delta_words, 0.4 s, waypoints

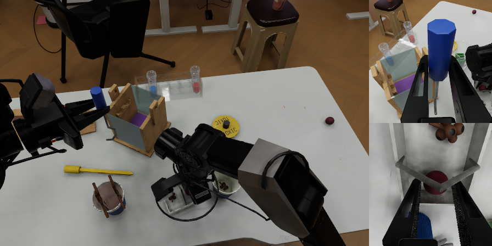R 17 666 218, -7 100 -2, -43 -1 90, 33. L -166 393 297, 77 19 61, 62 0 -79, 20. Camera 688, 0 84 55, 100 0 0

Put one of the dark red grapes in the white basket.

R left 7 up 68 near 8 tipaway 3 tipleft 1 close 1 L right 0 tipaway 0 close 20
